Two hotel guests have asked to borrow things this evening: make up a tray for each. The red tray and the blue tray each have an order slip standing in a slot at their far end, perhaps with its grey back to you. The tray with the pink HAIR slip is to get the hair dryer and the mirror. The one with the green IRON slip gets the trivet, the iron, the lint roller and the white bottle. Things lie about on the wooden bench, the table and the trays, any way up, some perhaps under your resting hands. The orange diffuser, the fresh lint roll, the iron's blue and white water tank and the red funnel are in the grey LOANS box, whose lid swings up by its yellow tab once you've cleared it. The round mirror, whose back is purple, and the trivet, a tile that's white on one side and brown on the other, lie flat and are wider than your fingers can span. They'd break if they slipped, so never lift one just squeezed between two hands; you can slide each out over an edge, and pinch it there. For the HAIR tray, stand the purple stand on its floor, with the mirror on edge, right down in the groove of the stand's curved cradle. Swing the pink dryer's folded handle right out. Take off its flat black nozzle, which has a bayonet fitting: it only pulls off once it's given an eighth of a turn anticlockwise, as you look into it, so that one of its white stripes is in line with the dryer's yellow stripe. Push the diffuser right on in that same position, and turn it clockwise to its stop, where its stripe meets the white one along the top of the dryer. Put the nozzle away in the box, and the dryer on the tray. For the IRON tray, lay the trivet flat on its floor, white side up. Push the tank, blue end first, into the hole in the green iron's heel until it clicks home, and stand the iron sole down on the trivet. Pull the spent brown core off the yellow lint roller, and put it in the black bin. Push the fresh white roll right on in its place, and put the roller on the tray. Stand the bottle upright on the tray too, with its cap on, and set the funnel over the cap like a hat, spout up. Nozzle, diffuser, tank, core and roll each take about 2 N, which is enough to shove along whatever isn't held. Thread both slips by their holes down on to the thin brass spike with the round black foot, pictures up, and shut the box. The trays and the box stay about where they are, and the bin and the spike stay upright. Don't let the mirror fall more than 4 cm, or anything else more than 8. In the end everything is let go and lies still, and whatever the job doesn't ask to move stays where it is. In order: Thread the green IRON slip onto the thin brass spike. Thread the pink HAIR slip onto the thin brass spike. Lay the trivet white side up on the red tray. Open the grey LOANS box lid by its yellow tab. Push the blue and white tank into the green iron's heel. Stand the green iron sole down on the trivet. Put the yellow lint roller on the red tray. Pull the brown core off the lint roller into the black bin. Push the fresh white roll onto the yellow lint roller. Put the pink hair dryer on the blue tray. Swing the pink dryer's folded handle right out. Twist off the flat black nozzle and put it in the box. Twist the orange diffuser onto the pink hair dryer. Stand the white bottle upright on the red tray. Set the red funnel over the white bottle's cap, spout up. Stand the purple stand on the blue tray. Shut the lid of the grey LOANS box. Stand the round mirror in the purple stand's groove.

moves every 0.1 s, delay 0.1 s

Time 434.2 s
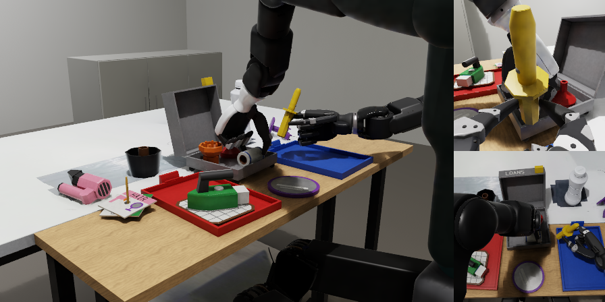C517 R536561508410505457457505590019e648546517 L517578498539592503427529562045e523483446

hold
hold
hold
L500500500500500500460
L499500500500500500460
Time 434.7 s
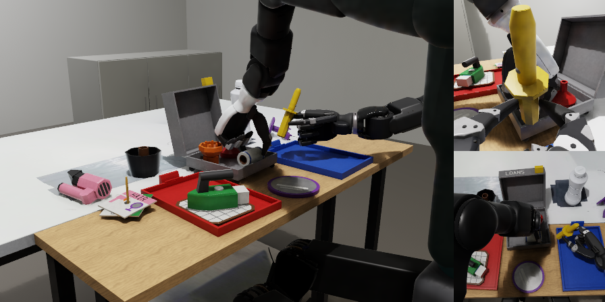C517 R536561508410505457457505590019e648546517 L517578498539592504427529562041e523483446

L499500500500500501471
L500500500500500500471
L500500500500500500471
hold
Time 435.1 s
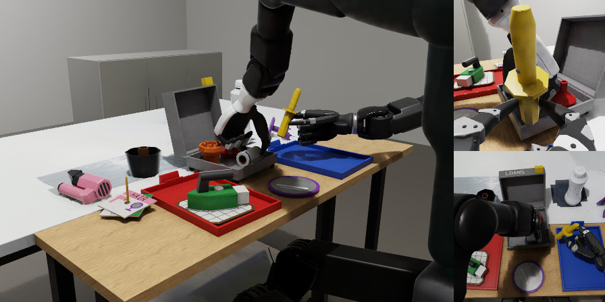C517 R536561508410505457457505590019e648546517 L517578498539592504427528562036e523482446

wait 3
L500487500
L500473500
L504457502502501498490
L504445507506501497490
L508441509510502493490
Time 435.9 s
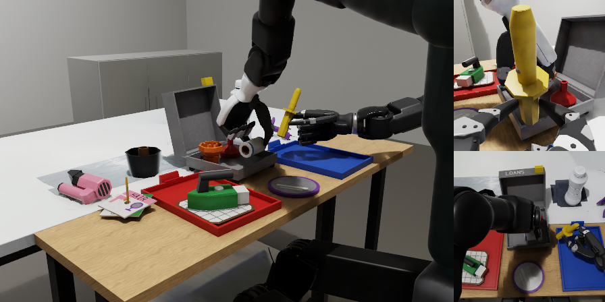C517 R536561508410505457457505590019e648546517 L519569497541591503428530563036e523475444

L513442510512504490490
L514446509513504488490
L514450509514504488490
L515456508514504488490
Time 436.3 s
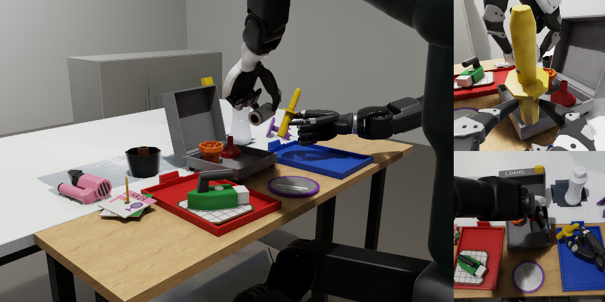C517 R536561508410505457457505590019e648546517 L525550500554583514436530571036e519462436

L516459508514504488490
L515462509514504488490
L515465509514504488490
L515468509514504488490
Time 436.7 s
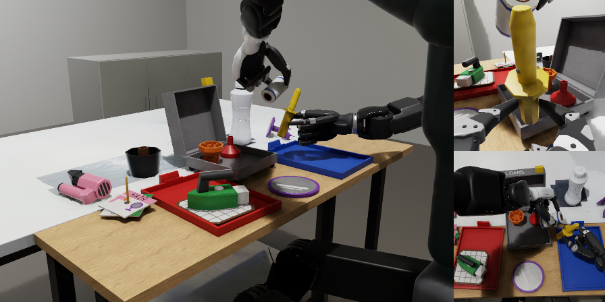C517 R536561508410505457457505590019e648546517 L532535504569569524446526580036e513458429

L516472508514504487490
L515477507514503487490
L515480507513503487490
L516484507513504487490e479525493
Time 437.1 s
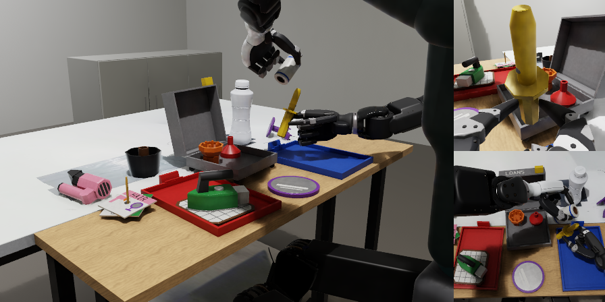C517 R536561508410505457457505590019e648546517 L539524507581550531455519587036e508460425

L516487507513504487490e477532494
L514491507512503485490
L513494506512503486490
L513500507512503487490e484547501
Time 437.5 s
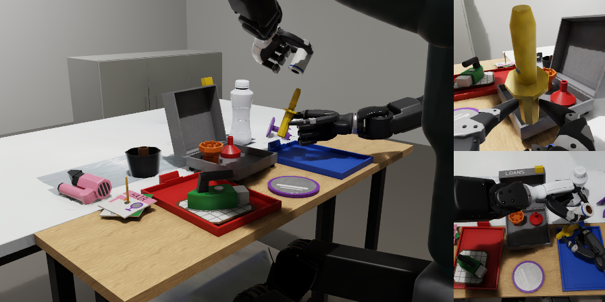C517 R536561508410505457457505590019e648546517 L546519510590529533463510592036e501471423

L513505507511503488490e486552501
L506507505507501489490
L501511502502500494490
L500509500
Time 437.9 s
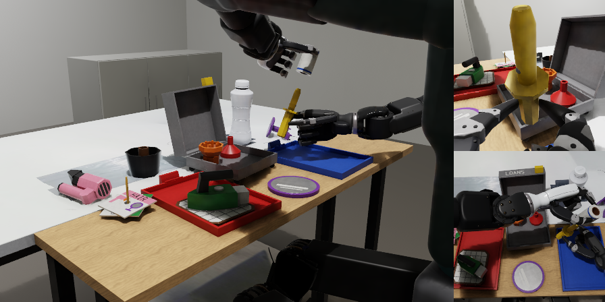C517 R536561508410505457457505590019e648546517 L549520512594513532467503594036e497486424

L500506500e493525495
L499506501e492528493
L497508500501500497490
L496510499
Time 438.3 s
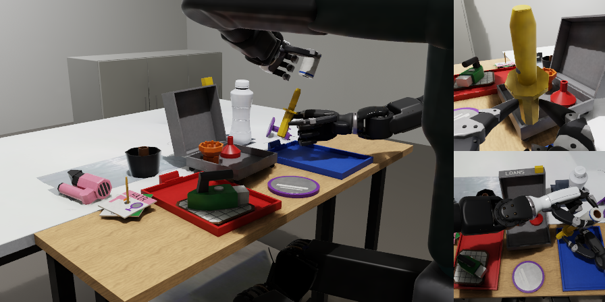C517 R536561508410505457457505590019e648546517 L551522512594512531468501595036e495493423

L498507499
Le498511497
Le498509497
hold
